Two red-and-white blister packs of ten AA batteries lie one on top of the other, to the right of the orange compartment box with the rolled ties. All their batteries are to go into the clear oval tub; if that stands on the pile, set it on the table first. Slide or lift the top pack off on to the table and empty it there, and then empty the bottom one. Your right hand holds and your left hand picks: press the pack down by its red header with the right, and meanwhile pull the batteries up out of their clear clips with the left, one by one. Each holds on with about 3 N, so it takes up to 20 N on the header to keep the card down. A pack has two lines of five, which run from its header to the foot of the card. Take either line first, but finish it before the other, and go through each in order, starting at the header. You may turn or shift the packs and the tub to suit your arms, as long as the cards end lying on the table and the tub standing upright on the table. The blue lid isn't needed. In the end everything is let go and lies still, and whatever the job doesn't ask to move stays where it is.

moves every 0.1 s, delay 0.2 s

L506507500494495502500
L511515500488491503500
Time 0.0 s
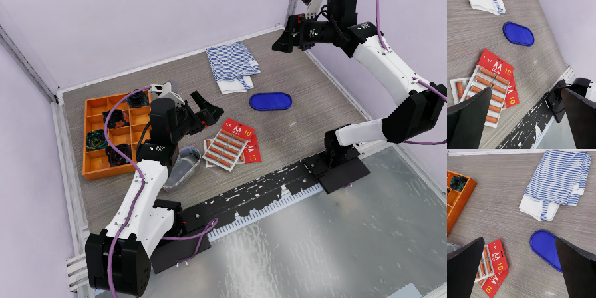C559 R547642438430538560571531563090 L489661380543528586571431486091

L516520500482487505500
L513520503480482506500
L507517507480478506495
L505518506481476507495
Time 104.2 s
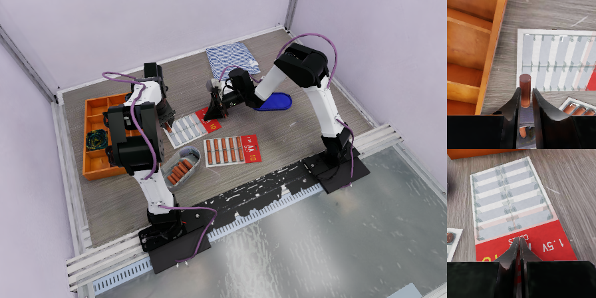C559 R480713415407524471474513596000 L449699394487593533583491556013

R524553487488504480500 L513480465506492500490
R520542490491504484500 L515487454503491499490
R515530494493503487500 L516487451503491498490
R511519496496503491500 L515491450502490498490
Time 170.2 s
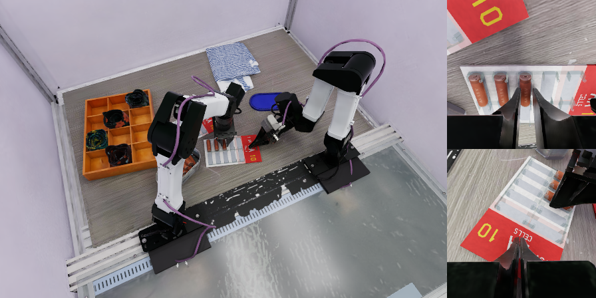C559 R524713380415526454448475581000 L501716387497597524599500512013

R531544488486509473500 L462434476516483492490
R532544488486509472500 L453439471515478492490
R531544488486509473500 L450462467509476495490
R531544489486509473500 L451480464503477498490
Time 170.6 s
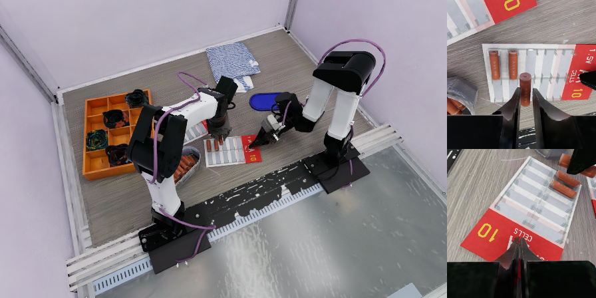C559 R524713380415526454448475581000 L494698384503592539597488521013

R531544489486509473500 L455492465500478500490
R531544489486509473500 L455499464497479501490
R531544488486509473500 L454500464498479501490
R531544488486508473500 L454500464498479501490
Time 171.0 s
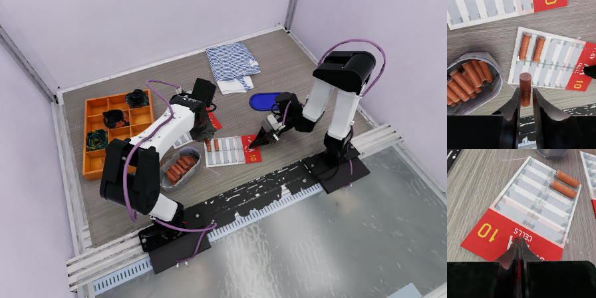C559 R524713380415526454448475581000 L482692375498590543591484538013

R531543488486508473500 L454501463498478501490
R531543488486509473500 L455502463497479501490
R531544487486508473500 L456503462497479501490
R531544487486508473500 L459514463493482502490
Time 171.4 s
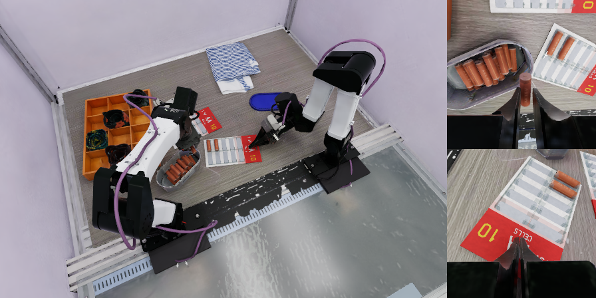C559 R524713380415526454448475581000 L470691367491590542582482555013

R531544487486509473500 L463524464489484502490
R531544487486508473500 L477538473482490502490
R531544488486509473500 L489546480477495501490
R531544489486509473500 L498538487480500501490
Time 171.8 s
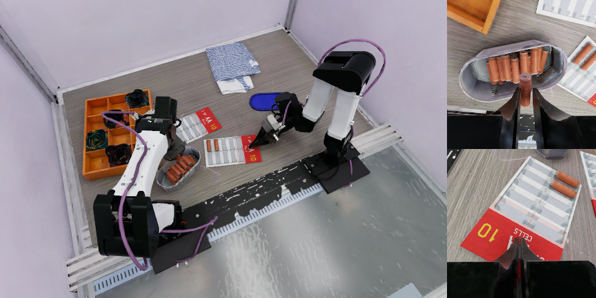C559 R524713380415526454448475581000 L458695359483592534570486570013

R531544488486509473500 L499528491485500501490
R531544488486509473500 L500511494495500500514
R531543488486509473500 L499501498500500500510
R531543489486509473500 L499500498501500500509
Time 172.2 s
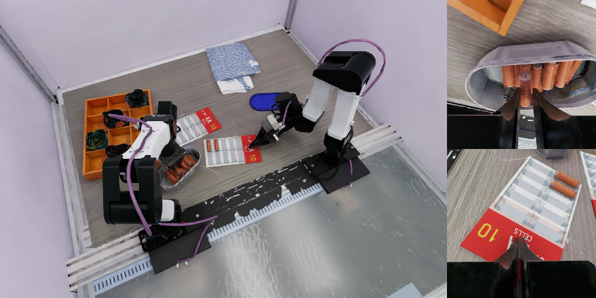C559 R524713380415526454448475581000 L458705356483597515570501572014

R531543489486509473500 L500500497
R531544488486509473500 L500500496
R531544487486508472500 L500500496
R531544487486508473500 L500487497507500500500
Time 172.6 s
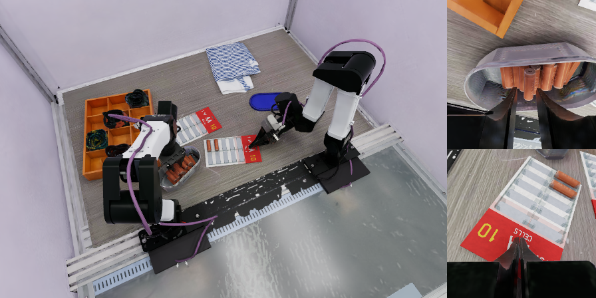C559 R524713380415526454448475581000 L458705357483597516570501572023

R531544488486509473500 L501474498515500500500
R531544488486509472500 L510464507518506500500
R531544488486509472500 L520461514517511500500
R531544488486509472500 L529471519510515501500
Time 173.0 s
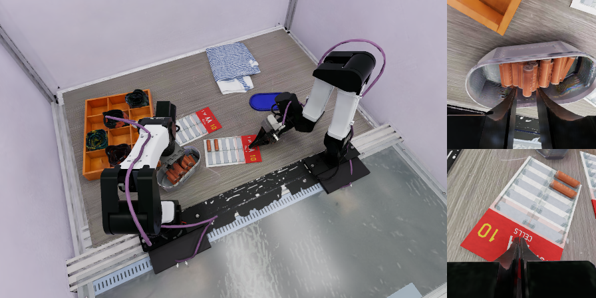C559 R524713380415526454448475581000 L458699358483594529570490571023

R532544489486509472500 L531474525508516502500
R532544489486509472500 L531482528506516502500
R532544489486509472500 L531489531504515503500
R531544488486509472500 L531496536503515504500
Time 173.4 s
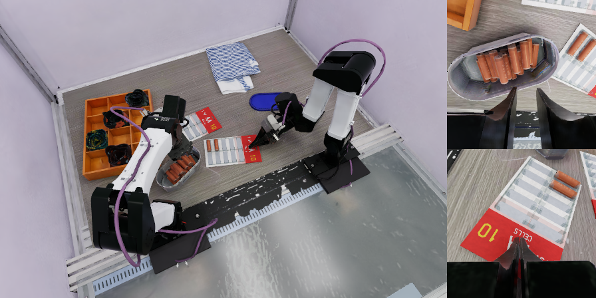C559 R524713380415526454448475581000 L468692363490591539581484556023

R531544488486509473500 L533502539501516504500
R531544488486509473500 L532506540501516504500
R531544489486509473500 L531509539501516504500
R531544488486509473500 L531512539501516503500
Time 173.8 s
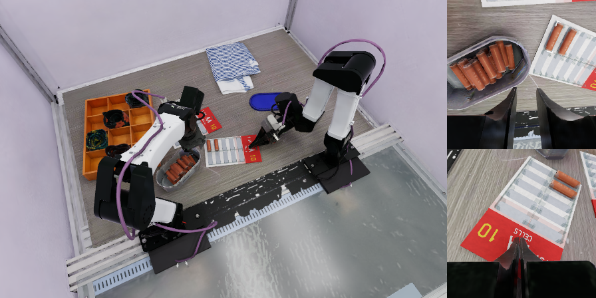C559 R524713380415526454448475581000 L478694371494593537590489542023

R531544488486509473500 L531514538501516503500
R531544488486509473500 L530516536500516502500
R531544489486509473500 L528515532500515501500
R531543489486509473500 L525512528501514500500
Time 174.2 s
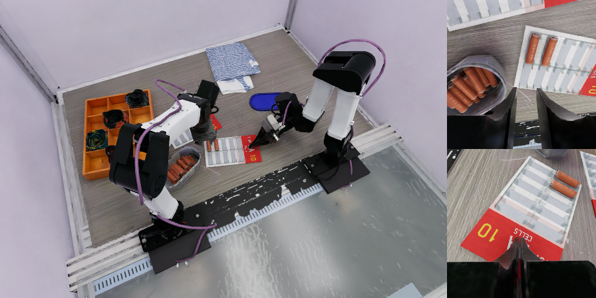C559 R524713380415526454448475581000 L486701380496594534596494529023

R531543488486509473500 L521509524502512500500
R531544487486508473500 L519506521502510500500
R531544487486508473500 L515503518502508499500
R531544488486509473500 L511503513501505499500
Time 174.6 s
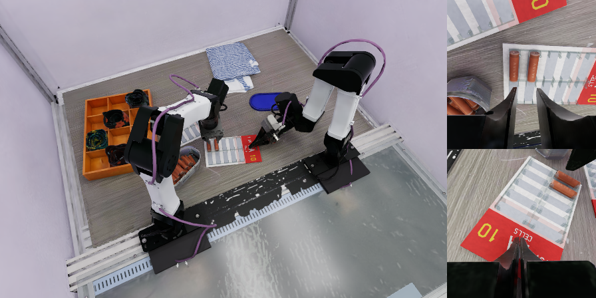C559 R524713380415526454448475581000 L491706385498595531598496517023

R531544488486509473500 L507504509500503500500
R531544488486509473500 L505505506
R531544488486509473500 L505506506499502500500
R531543489486509473500 L505506505
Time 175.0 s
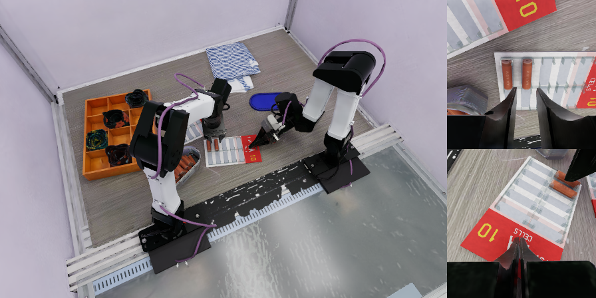C559 R524713380415526454448475581000 L493709386499595530599497514023

R531543488486509473500 L504507505499501500500
R530543489486509473500 L504504506
R531544487486508473500 L504502506
R531544488486509473500 L504499506
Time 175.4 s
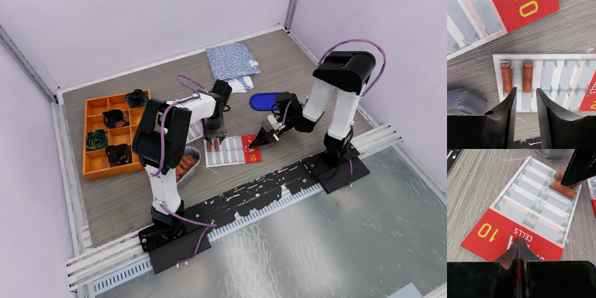C559 R524713380415526454448475581000 L493711386498596528599498513023

R531544488486509473500 L505498507
R531544488486509473500 L505498507
R531544489486509473500 L504498507
R531543489486509473500 L504498506
R531543488486509473500 L503498504
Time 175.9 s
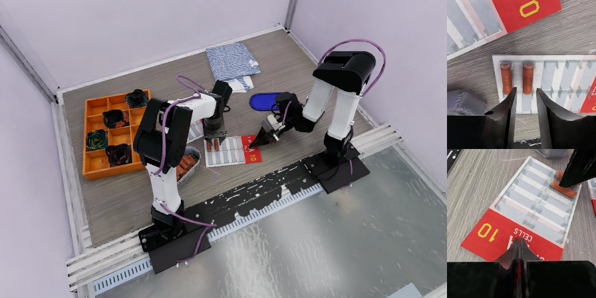C559 R524713380415526454448475581000 L493711386498596528599498513023

R531544487486508473500 L502499502
R531544487486508473500
R531544488486509473500
R531544488486509473500
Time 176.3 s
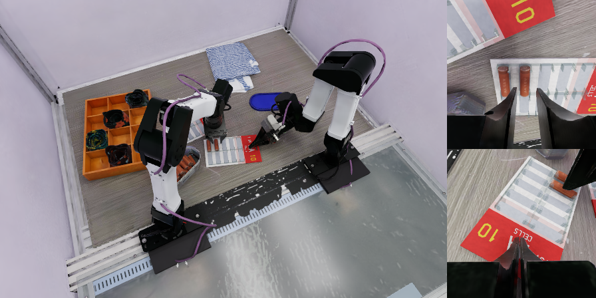C559 R524713380415526454448475581000 L493711388499596529599497513023

R531544488486509473500
R531544488486509473500
R531543489486509473500 L500507498498500501500
R531543488486509473500 L500513496496500502500
R531543489486509473500 L499518495494500503500
R531544487486508473500 L498519494494500503500
R531544488486509473500 L498514496496500502500
R531544487486508472500 L498510498
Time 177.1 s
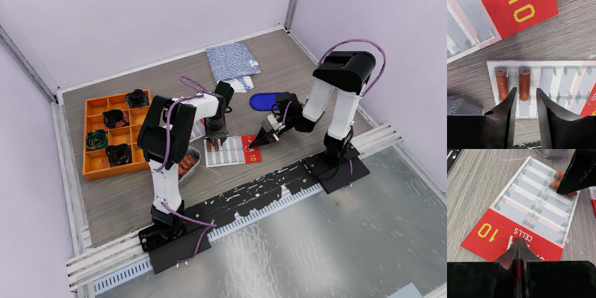C559 R524713380415526454448475581000 L494716386497597524599500513023

R531544488486509472500 L499507498499500501483
R531544488486509473500 L499506498499500501483
R531544488486509473500 L497506498499499502489
R531544489486509472500 L498506498498499501493
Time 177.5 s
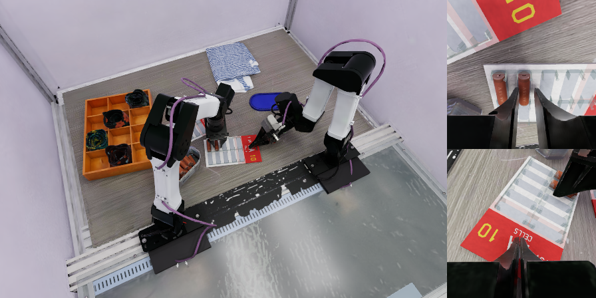C559 R524713380415526454448475581000 L494716386497597523599501512014

R531544489486509473500 L498506497498499501493
R531544489486509473500 L498506497498499501493
R531544488486509472500 L499498500501499500490
R531544488486509473500 L500489502503499499490
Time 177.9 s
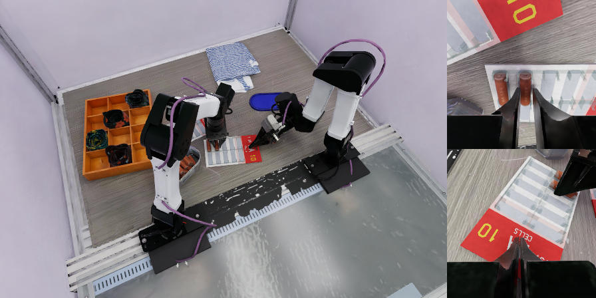C559 R524713380415526454448475581000 L494716386496597523599501512014

R531544488486509473500 L500477503506499497490
R532544489486509472500 L500465504509499496490
R531544488486509473500 L492449497513495494490
R531544488486509473500 L483435489517491492490
